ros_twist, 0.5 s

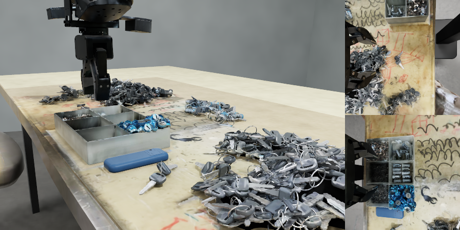R 229 -4 102, -2 0 -100, -2 -100 0, 69. L 341 282 136, 0 -1 -100, 0 100 -1, 69. Camera 6 -637 226, 54 81 -25, 83 -55 1

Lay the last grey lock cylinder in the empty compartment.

right_twist: {linear: {x: -0.011, y: -0.001, z: 0.006}, angular: {x: 0.00, y: -0.01, z: 0.01}}
right_gripper: {position: 0.070}
left_twist: {linear: {x: 0.000, y: 0.000, z: 0.000}, angular: {x: 0.00, y: 0.00, z: 0.00}}
left_gripper: {position: 0.070}
